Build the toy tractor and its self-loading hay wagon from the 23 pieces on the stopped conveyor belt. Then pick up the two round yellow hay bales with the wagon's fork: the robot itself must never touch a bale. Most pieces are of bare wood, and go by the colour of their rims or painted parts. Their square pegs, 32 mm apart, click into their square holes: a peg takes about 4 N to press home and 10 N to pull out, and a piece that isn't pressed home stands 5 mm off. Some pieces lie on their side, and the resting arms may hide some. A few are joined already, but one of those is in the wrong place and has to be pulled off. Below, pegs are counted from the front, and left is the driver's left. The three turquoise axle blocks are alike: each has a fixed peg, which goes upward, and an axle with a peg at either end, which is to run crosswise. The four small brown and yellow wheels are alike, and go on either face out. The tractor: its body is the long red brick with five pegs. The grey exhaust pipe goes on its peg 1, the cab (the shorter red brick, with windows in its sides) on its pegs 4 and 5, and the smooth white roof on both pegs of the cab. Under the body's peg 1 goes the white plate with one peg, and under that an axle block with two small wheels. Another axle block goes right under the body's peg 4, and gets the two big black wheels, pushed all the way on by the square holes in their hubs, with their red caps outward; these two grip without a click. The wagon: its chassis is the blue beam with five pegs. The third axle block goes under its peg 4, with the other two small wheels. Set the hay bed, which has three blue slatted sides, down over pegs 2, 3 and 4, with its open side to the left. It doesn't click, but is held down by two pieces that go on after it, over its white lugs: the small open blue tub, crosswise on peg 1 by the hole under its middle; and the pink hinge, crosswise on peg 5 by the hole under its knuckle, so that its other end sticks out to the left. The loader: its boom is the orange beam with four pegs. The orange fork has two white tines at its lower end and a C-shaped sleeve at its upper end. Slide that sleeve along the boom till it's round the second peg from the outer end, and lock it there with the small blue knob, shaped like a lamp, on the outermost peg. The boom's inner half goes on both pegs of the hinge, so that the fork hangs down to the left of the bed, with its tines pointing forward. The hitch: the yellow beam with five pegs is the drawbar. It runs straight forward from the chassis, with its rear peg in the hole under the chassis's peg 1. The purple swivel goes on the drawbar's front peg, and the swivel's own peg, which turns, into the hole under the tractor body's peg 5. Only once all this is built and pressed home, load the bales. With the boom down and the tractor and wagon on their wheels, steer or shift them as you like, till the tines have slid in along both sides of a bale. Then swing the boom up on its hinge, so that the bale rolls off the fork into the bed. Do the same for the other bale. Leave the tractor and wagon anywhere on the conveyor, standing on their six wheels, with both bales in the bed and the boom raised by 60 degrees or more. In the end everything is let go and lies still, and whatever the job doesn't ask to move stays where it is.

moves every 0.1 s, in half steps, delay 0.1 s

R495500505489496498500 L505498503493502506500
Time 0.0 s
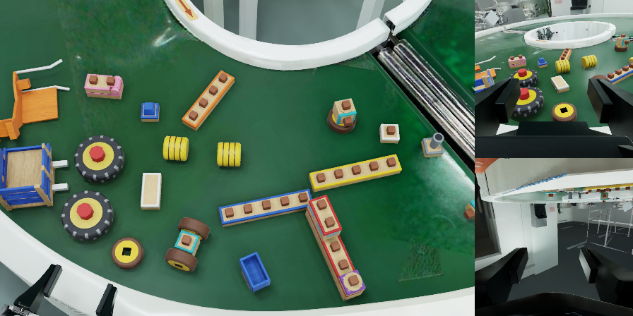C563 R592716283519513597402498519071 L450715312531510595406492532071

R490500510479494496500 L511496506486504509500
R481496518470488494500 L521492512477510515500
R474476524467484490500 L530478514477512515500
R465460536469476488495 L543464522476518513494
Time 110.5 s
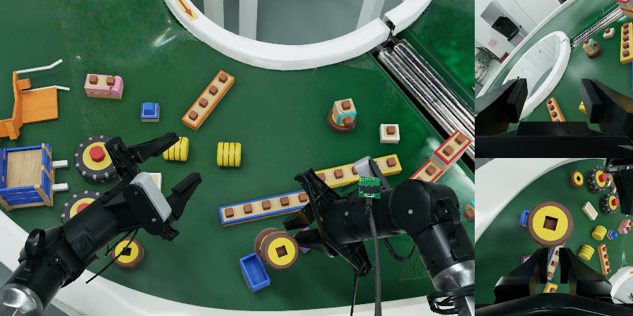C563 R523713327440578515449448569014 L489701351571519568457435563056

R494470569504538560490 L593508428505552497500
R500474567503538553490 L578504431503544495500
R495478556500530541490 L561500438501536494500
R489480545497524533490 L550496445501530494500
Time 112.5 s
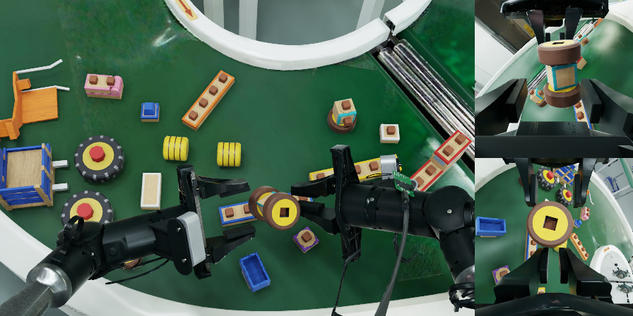C563 R523709338424555533485435574014 L510705333593518533486434574056

hold
L520502498
L540504496500498498500
L549506500
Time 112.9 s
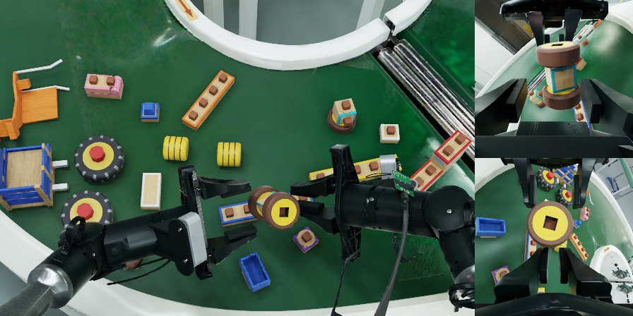C563 R523709338424555533485435574014 L512705333593517533486435574056

L546508513
L529510521
L517510521502496502500
L507506515
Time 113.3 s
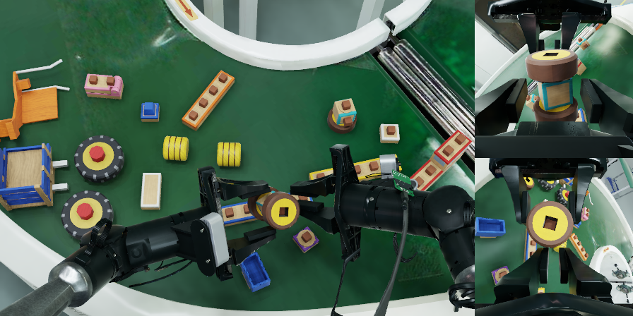C563 R523709339424555533485435574014 L518707334593517534484436575056

L506500509
L505498503
L506496501
L506496501505502503460
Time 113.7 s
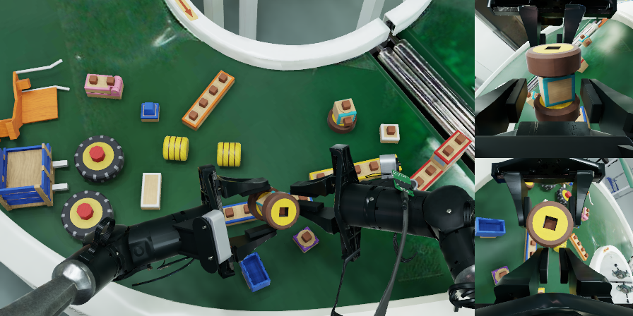C563 R523709339424555533485435574014 L518708335592517536483436575056

L506498501503502504460
L504498501502502502460
R499502496 L504496499502502502464
R499502496 L504498497502502502464
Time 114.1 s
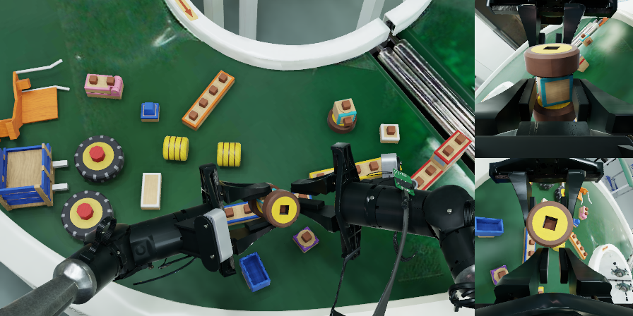C563 R523709339424555534486435574014 L518708336592518536483436575037

R497502495 L504498497502502502464
R497502495 L502498498
R497502496 L502498498
R497502496 L502498498
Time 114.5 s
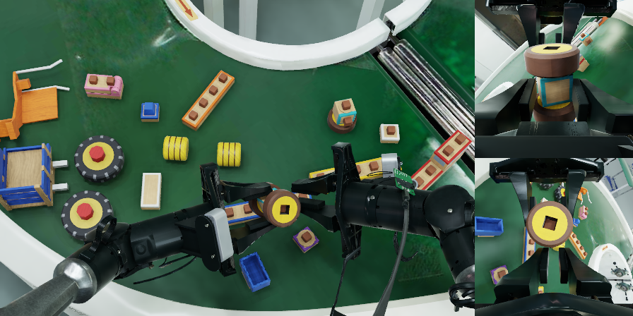C563 R523709339424555534486434574014 L518708336592518536484436575037

R497502496
R497502496
R499502496
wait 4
L502498498502500498522
L502498498502500498522
L500498498500500498518
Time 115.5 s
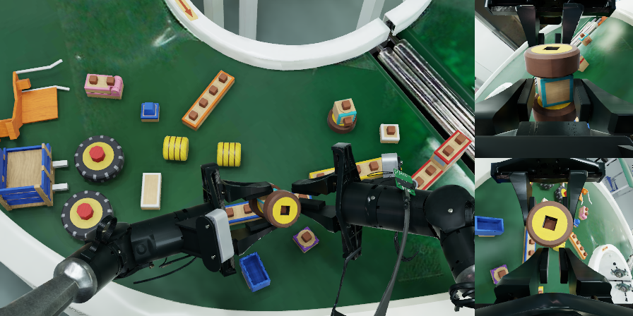C563 R523709339423555533485434574014 L519708335592518535485434574047

R503500505 L496500503
R506500509 L495502505496496499500
R506500509 L495502505
R506500509 L495502505
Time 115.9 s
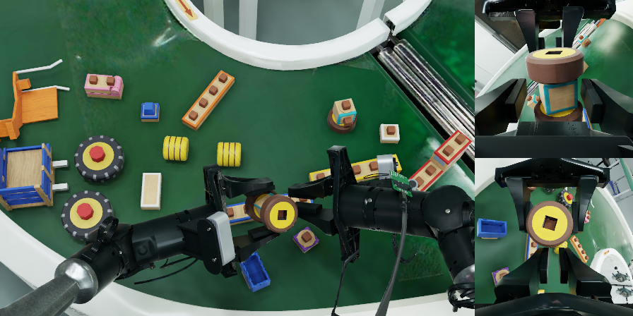C563 R522709338423555532483434574014 L519707335592518534485434573057

R506500507 L478504501
R505500505 L465504497496496501500
R503500505 L460502492
R503498504 L473502489
